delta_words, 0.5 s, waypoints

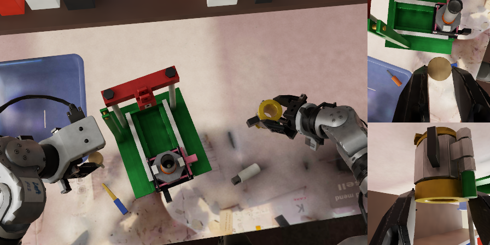R 185 834 262, -57 73 39, -56 1 -83, 50. L -153 674 129, 44 88 20, 46 -3 -89, 23. Camera 899, 0 96 27, 100 0 0

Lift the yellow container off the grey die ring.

R down 3 near 2 tipnear 1 tipleft 1 close 41 L right 0 tipaway 0 close 23
